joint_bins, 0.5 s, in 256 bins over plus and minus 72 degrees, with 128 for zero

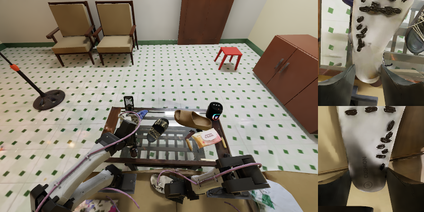R joints 98 104 35 -2 7 20, -27 -40 16, 8 33 -94, 97 -24 0, 61. L joints -30 50 41 -49 -22 -31, 199 253 215, 61 9 -79, 13 -99 -1, 46. Camera -108 53 899, 65 3 -76, 4 -100 -1

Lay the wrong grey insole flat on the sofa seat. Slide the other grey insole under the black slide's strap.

128 128 128 128 128 128 247 128 128 128 128 128 128 4
